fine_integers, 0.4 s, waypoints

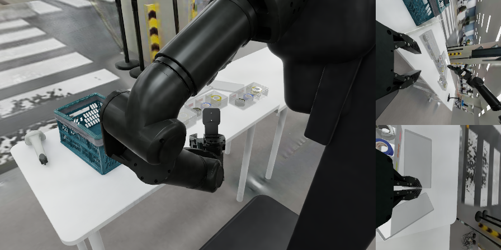R 587 -317 56, 47 1 -88, 3 -100 1, 2. L 214 96 121, 67 -63 -39, -68 -73 1, 60. Camera -291 667 709, 59 -56 -58, -69 -72 0
58749,-31668,5606,30428,529,7674,192,21388,9639,12107,21682,-8467,14291,5959

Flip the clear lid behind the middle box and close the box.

49304,-29728,10939,30543,523,7875,0,21383,9631,12113,21685,-8468,14277,5993
